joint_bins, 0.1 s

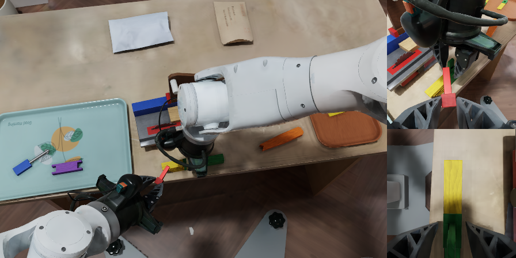R joints 4 -75 -37 -87 64 40 27, 381 7 42, -3 16 -99, 100 6 -2, 29. L joints 55 -8 -12 -139 -61 17 17, 303 92 133, 52 -56 -64, -73 -69 1, 14. Camera 87 43 824, 43 -6 -90, -14 -99 0

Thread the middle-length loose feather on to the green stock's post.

133 134 127 122 127 128 130 97 128 128 128 128 128 128 128 0
